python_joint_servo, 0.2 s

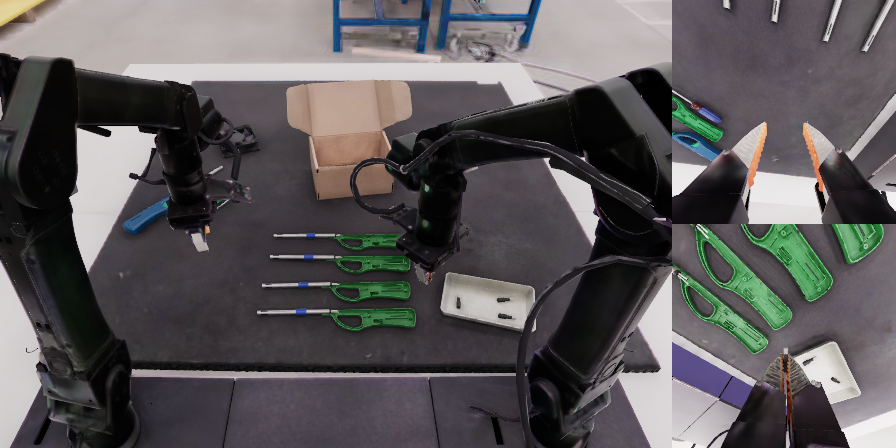R joints 33 95 58 -55 0 -15, 238 -154 77, -3 -1 -100, 68 -73 -1, 5. L joints -10 102 71 -60 0 68, 311 223 98, -1 0 -100, -99 -17 1, 40. Camera -220 -7 623, 73 0 -69, 0 -100 -1
right.servo_j([0.576, 1.663, 1.009, -0.956, 0.002, -0.259])
right.gripper.move(0.005)
left.servo_j([-0.182, 1.773, 1.247, -1.041, -0.003, 1.191])
left.gripper.move(0.040)

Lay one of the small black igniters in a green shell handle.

right.servo_j([0.632, 1.740, 1.101, -0.955, 0.002, -0.456])
right.gripper.move(0.000)
